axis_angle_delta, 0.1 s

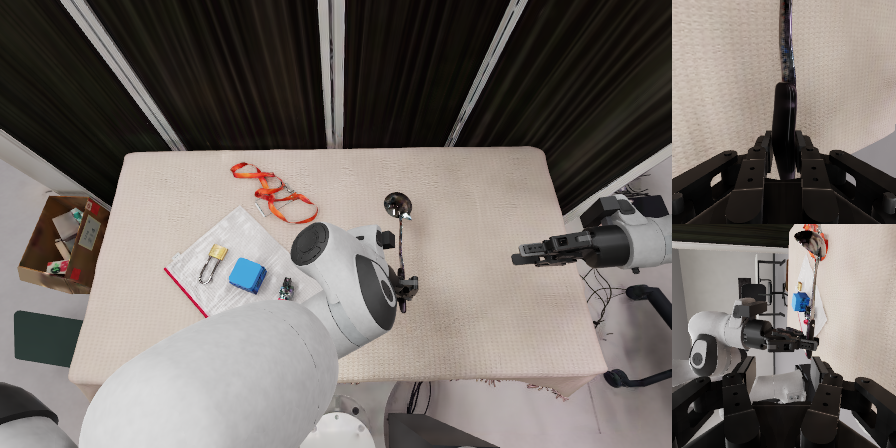R 414 -325 225, -7 97 -21, 3 -21 -98, 50. L 357 -109 117, -3 -53 -85, -1 -85 53, 19. Camera 196 19 867, 39 1 -92, 2 -100 -1

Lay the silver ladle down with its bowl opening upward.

right position: 0.3 -0.3 0.0; rotation: 0.20 0.91 0.35 0.6; gripper: 5.0
left position: 0.3 -1.3 -2.0; rotation: 0.97 0.00 0.22 13.9; gripper: 0.0
